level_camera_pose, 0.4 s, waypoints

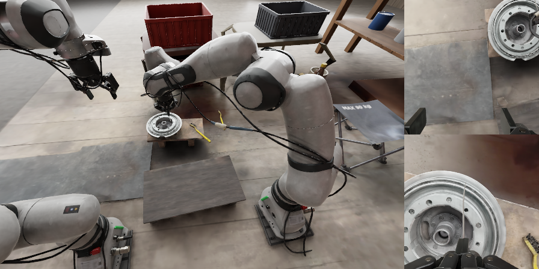R -194 627 665, 1 100 1, 94 -1 34, 3. L -389 396 504, 0 100 1, 100 0 1, 89. Camera 821, 0 78 63, 100 0 0
R451657416501600501594499534003 L403599376500600501600500501089

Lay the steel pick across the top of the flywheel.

R442656411500600500594500535000
